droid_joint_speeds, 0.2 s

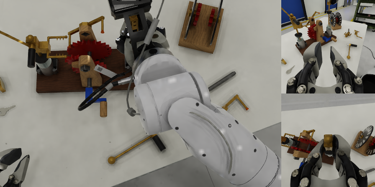R joints -60 -89 54 -98 -94 36 65, 563 -44 239, 87 1 -49, 0 -100 -1, 16. L joints 55 -18 -9 -90 45 -20 53, 388 232 169, 58 -82 4, -82 -58 1, 19. Camera 204 50 925, 30 -9 -95, -29 -96 0

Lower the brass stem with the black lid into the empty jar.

[-0.17, 0.01, -0.01, 0.13, 0.10, 0.02, -0.34, 1.00, 0.00, 0.00, 0.00, 0.00, 0.00, 0.00, 0.00, 0.85]
